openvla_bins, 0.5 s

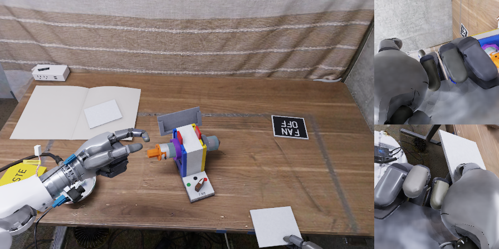R 287 337 807, -72 -49 49, 3 -73 -68, 3, tips -10 -160 228, -6 -166 227, 4 -138 136, 28 -137 128, 36 -151 114. L -99 44 601, 98 2 -20, 20 -31 93, 35, tips -57 146 222, -54 189 223, -24 140 124, -1 144 121, 16 150 113. Camera 824, 1 -66 -75

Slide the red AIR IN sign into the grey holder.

119 83 89 121 97 157 0 128 128 128 128 128 128 128 128 128 128 128 128 128 128 128 128 128 128 128 128 128 92 128 128 128 128 128 128 128 128 128 128 128 128 128 128 128
